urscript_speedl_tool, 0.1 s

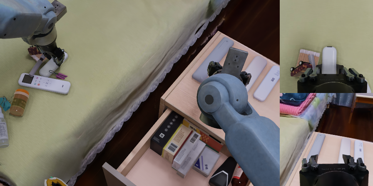R 248 804 541, 29 68 68, 92 0 -39, 65. L -280 953 670, -6 98 19, 82 16 -55, 37. Camera 958, 0 87 50, 100 0 0

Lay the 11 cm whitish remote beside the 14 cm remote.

speedl(in_tool([0.000, 0.000, 0.000, 0.00, 0.00, 0.00]), a=5) # right
rq_move(94) # right
speedl(in_tool([0.010, -0.006, -0.013, 0.00, 0.00, 0.00]), a=5) # left
rq_move(255) # left
